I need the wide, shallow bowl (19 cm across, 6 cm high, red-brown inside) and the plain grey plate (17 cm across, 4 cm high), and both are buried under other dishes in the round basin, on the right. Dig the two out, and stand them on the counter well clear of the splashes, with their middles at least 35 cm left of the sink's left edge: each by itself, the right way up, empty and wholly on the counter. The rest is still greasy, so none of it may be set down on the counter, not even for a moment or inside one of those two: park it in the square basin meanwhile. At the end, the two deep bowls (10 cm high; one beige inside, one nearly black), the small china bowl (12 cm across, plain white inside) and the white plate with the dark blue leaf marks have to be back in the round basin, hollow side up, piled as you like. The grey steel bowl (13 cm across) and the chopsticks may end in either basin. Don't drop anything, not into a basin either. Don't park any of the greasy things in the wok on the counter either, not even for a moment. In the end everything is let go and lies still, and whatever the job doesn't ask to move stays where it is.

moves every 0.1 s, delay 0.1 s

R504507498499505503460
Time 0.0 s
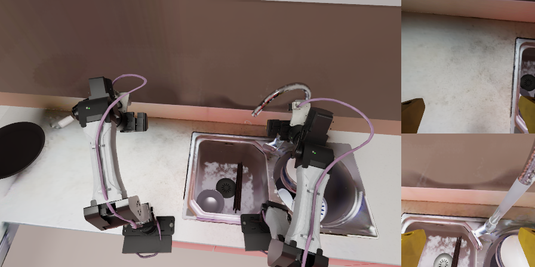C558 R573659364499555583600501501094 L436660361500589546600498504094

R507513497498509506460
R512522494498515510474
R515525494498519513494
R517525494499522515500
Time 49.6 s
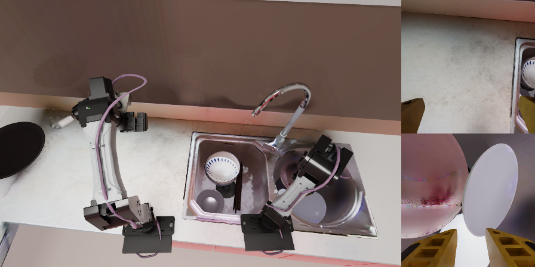C558 R618756334525596485530477407029 L436660361500589546600498504094

R505518507504496501500
R504516507504496501500
R501514505503497502500
R501513502502497502500
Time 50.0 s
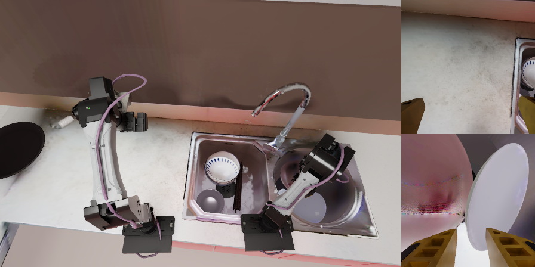C558 R620761335525596487531479407029 L436660361500589546600498504094

R501512502502497502500
R500513502502497502500
R499511502501497502500
R499510502501497502500
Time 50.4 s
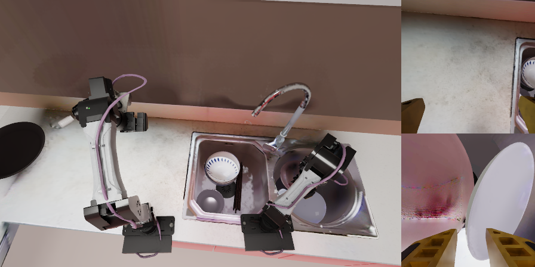C558 R621764335525596487531480407029 L436660361500589546600498504094

R499510501501498502500
R499512501501498503500
R499512500501498503500
R498509501501497503500
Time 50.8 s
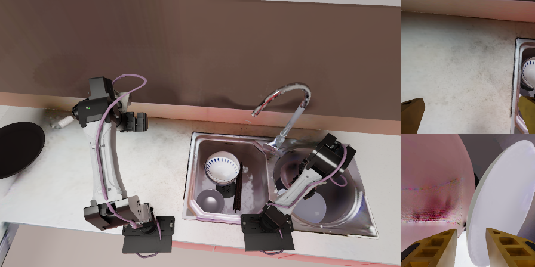C558 R622767335525596487531479407029 L436660361500589546600498504094

R497506501501497502500
R497504502501497502500
R496504501501498503500
R495504500501498503500
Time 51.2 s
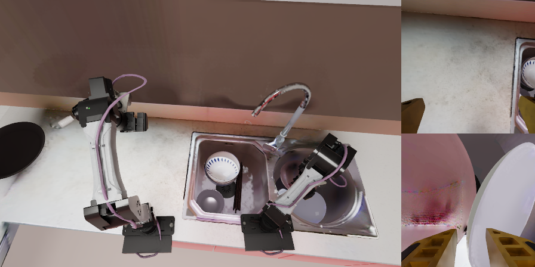C558 R622767335526596488531480407029 L436660361500589546600498504094

R495504500501498503500
R495504500500498503500
R496503499
R497502499
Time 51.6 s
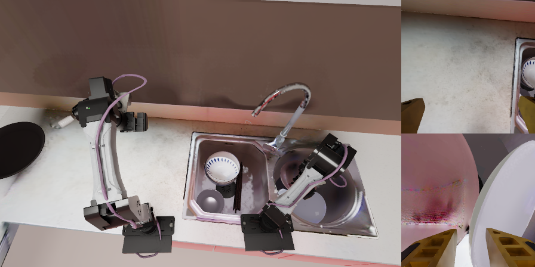C558 R622768335524596489532481407029 L436660361500589546600498504094

hold
hold
hold
R500500499500500500471 L500500500500500500466
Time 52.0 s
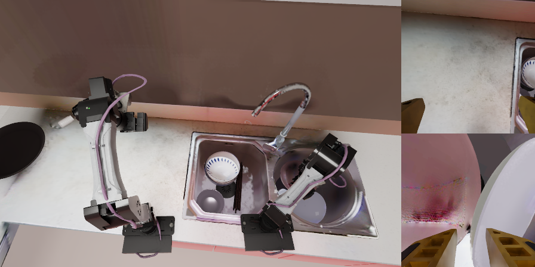C558 R621768335524597489533481408029 L436660361500589546600498504094

R500500499500500500471 L500500500500500500466
R500500500500500500489 L500500500500500500483
hold
hold
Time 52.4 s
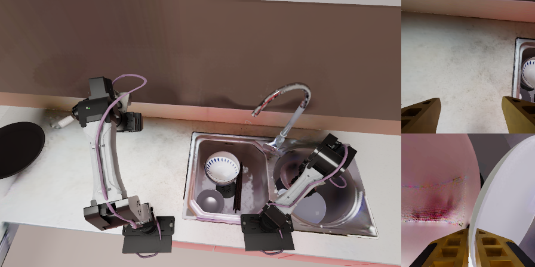C558 R621768335523597489533482407005 L436660361500589546600498504061

hold
R500491499
R500483499
R501474501
R501466502500499498496
R499458505500496496496
R496454507499493494496
